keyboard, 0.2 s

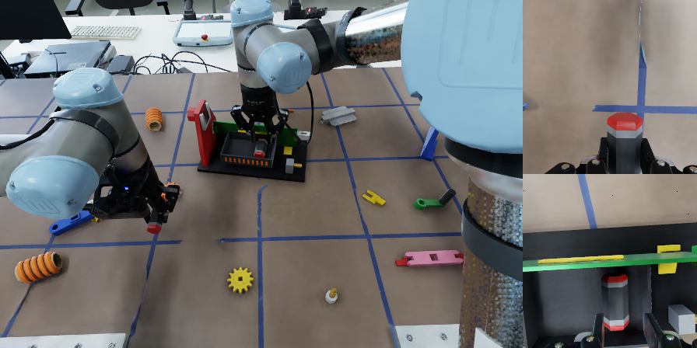R -11 519 565, 3 100 3, 98 -3 -19, 39. L -233 528 340, 0 100 0, -100 0 -3, 29. Camera 612, -2 76 65, 100 2 0

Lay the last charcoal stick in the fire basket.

R> d39 r16 s24 i2 e8 l4 L> d22 r31 w38 e1 x29
